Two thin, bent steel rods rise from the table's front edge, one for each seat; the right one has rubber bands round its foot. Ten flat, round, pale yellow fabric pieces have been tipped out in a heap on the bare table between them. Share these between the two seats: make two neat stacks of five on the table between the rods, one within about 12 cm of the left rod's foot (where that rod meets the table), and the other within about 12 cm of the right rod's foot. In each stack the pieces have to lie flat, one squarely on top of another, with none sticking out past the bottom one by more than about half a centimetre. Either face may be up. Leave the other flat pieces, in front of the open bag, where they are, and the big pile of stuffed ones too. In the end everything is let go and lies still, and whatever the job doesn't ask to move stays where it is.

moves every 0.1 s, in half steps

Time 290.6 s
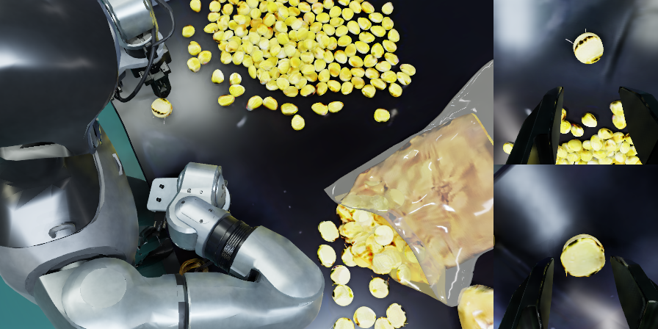C571 R489672282500600499518501598042e514614251 L465655334500600499451501587042e427592352

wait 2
R500486500
R500474500
R507442503
R514420504
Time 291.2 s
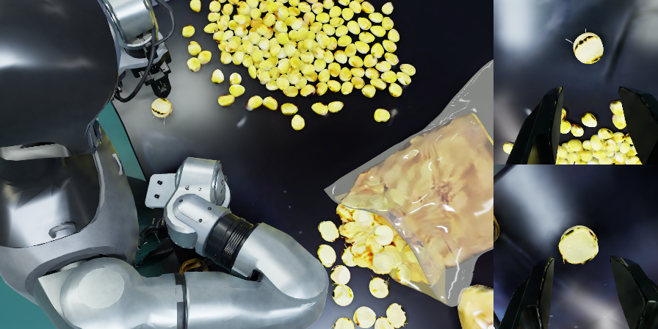C571 R490666283501600500518500598042e515611251 L465655334500600499451501587042e427592352

R512418503
R507430503
R504460502e505460498
R502482501e502472501
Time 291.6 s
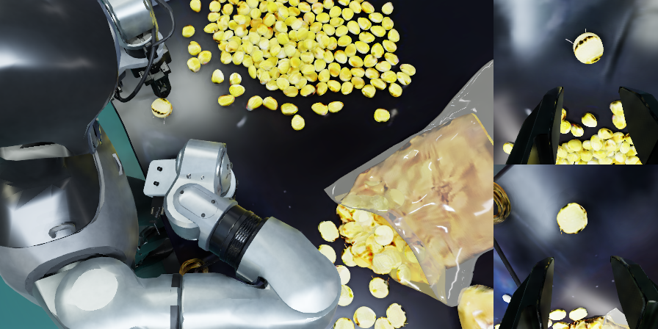C571 R492656284501600500519500598042e516603250 L465655334500600499451501587042e427592352

R499496497
hold
hold
hold
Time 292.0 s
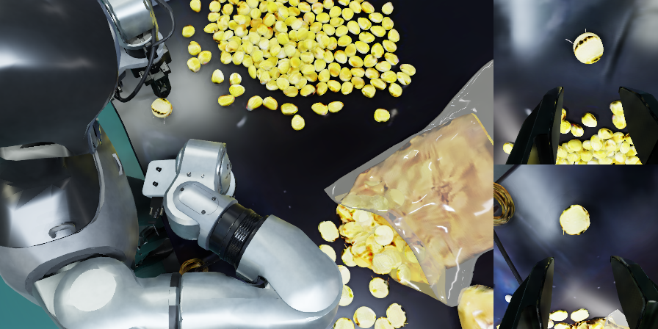C571 R491655283500600499519501598042e516602251 L465655334500600499451501587042e427592352

hold
hold
hold
hold
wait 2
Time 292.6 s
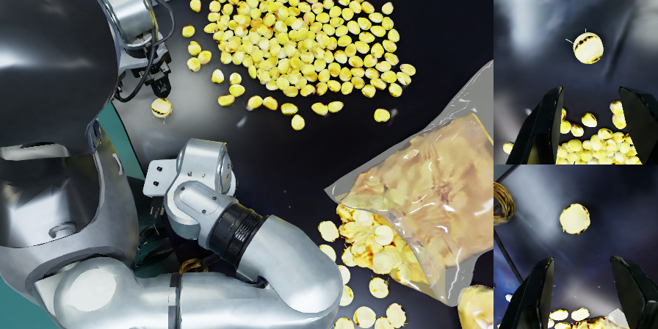C571 R492655283500600499519501598042e516602251 L465655334500600499451501587042e427592352

L501508498500480500516
L503516499500462500516
L501526498499442502508
L501530498499430502500
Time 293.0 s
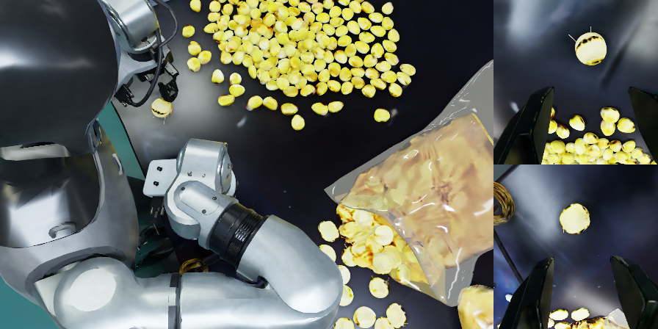C571 R492655283500600499519501598042e516602251 L466658335500600500432500574057e427593352

L501532498500424500500
L502532496500422500500
L499530497500422500500
L498528499500422500500
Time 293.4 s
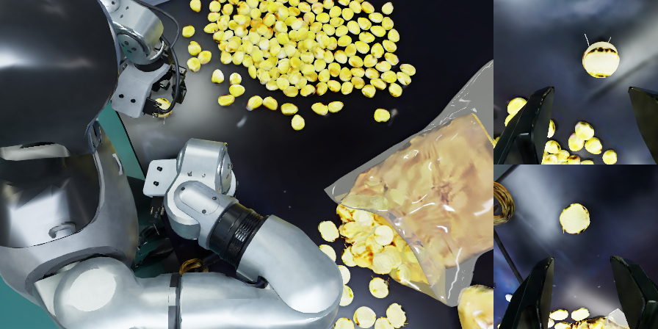C571 R492655283500600499519501598042e516602250 L466663334500600499407501536057e430594353

L495524502502422501500
L493524501502422501500
L490522502501422503500
L489522506500420504500
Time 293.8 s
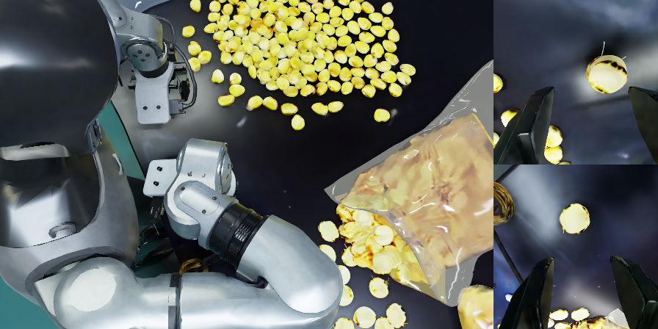C571 R492655283500600499519501598042e516602250 L466668334501600498400501491057e435597355

L486512502503448503500
L484510502503448503500
L485512500504440502500
L475516497500428504500
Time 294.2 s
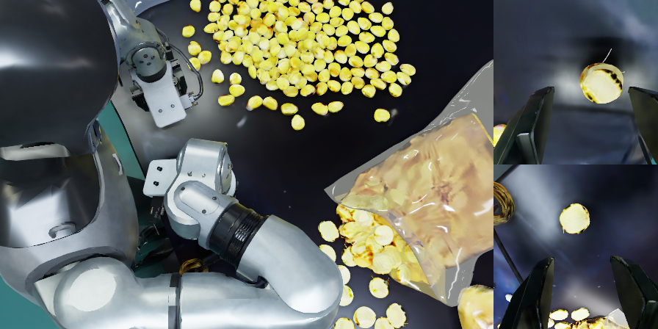C571 R492655283500600499519501598042e516602250 L465670333500600499410500457057e439599356

L484508502501424503500
L488504501502434501500
L492502499499444502500
L495510498499468502500
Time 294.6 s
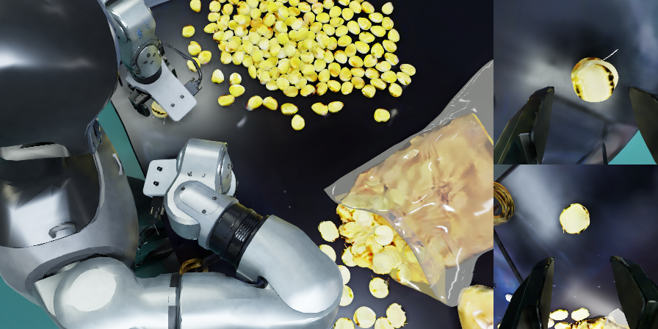C571 R492655283500600499519501598042e516602250 L462671334499600500432499427057e440600356

L501518498498486499500
L503522499
L501520503
L503514503
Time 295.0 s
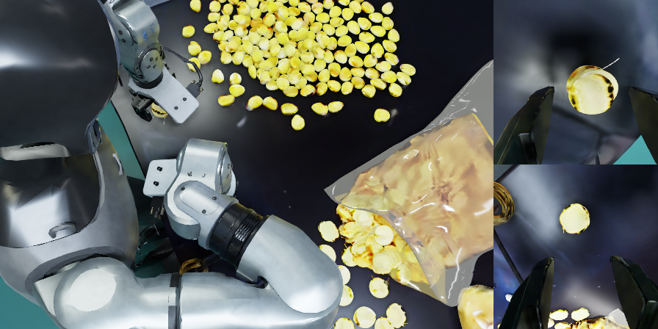C571 R492655283500600499519501598042e516602250 L462675333499600499435498424057e441602356

L503508503
L502504501
hold
hold
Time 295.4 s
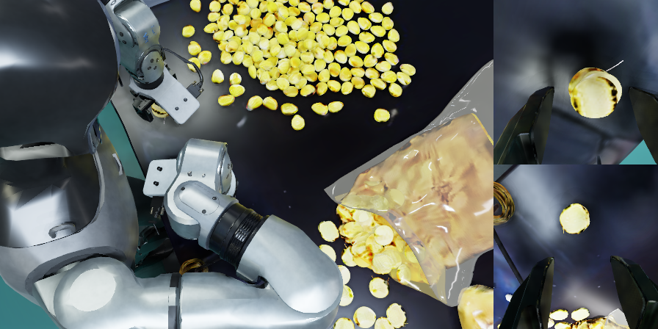C571 R492655283500600499519501598042e516602250 L462675333499600499435499424057e441603356

hold
L500502500500500500484
L502502501500500500484
L502502501500500500481
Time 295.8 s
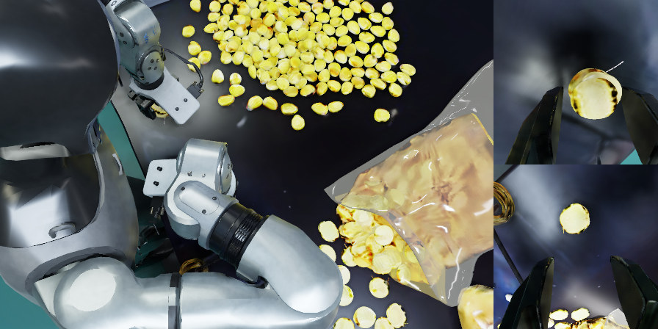C571 R492655283500600499519501598042e516602250 L462676333499600499435499424040e441603356

L502500501500500500489
L500500500500500500495
hold
hold
hold
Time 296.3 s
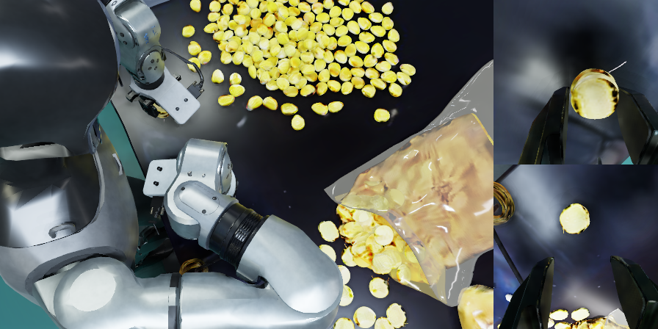C571 R492655283500600499519501598042e516602250 L462676333499600499435499424033e441603356

L500500500500500500512
L500500500500500500512
L502500501503500499507
hold
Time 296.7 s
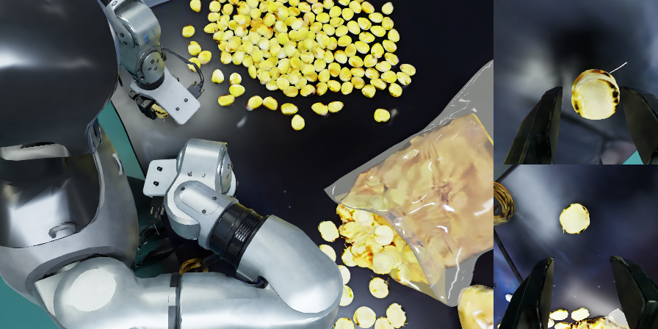C571 R492655283500600499519501598042e516602250 L463676334500600500435500424044e441603356

hold
hold
L498474499
L500450500
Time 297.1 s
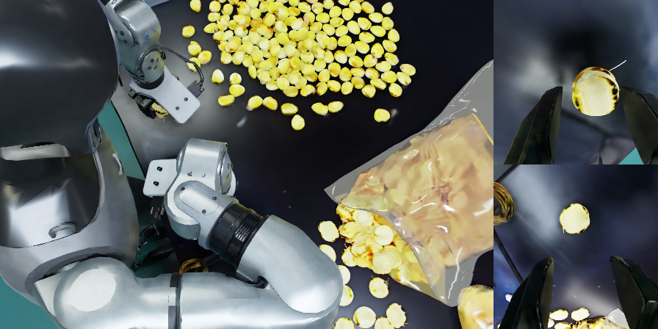C571 R492655283500600499519501598042e516602250 L463673334500600501435500424044e441601356

L511406500
L520380500
L510414498
L494464495497500507500
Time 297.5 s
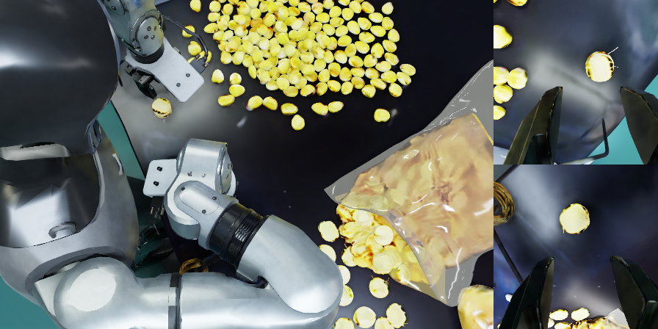C571 R492655283500600499519501598042e516602250 L466657334501600501434501425044e439594355

L490496498498498505500
hold
hold
hold
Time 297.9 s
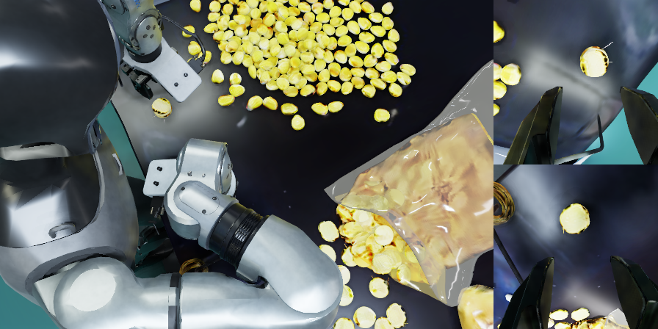C571 R492655283500600499519501598042e516602250 L465657334499600500434499425044e439594355

hold
hold
hold
hold
